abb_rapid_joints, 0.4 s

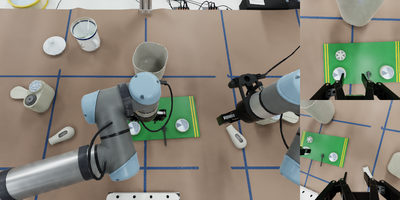R joints 35 -85 119 -77 115 52, 358 -301 124, 2 13 -99, 25 -96 -12, 59. L joints -24 -141 -85 -87 -106 -75, 377 -12 66, 0 0 -100, 1 -100 0, 55. Camera 189 -15 792, 35 -1 -94, -1 -100 1
T_ROB_R: MoveAbsJ [35.1,-84.7,118.7,-77.2,114.9,52.1], vmax, fine, tool0;
T_ROB_R: g_MoveTo 58.6;
T_ROB_L: MoveAbsJ [-23.7,-141.1,-85.1,-87.2,-105.7,-74.6], vmax, fine, tool0;
T_ROB_L: g_MoveTo 55.3;

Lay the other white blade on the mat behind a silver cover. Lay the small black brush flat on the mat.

T_ROB_R: MoveAbsJ [50.4,-95.7,114.8,-65.0,127.2,35.8], vmax, fine, tool0;
T_ROB_R: g_MoveTo 58.4;
T_ROB_L: MoveAbsJ [-18.5,-144.5,-84.6,-85.4,-102.1,-79.7], vmax, fine, tool0;
T_ROB_L: g_MoveTo 56.1;
